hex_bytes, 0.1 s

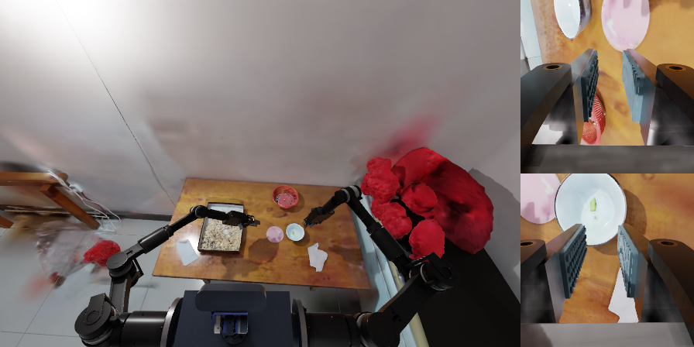R 286 1093 539, -20 97 10, 95 18 24, 24. L -5 1141 571, 75 64 15, -64 77 -5, 19. Camera 1266, 1 77 64, 100 -2 0

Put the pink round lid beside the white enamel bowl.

done
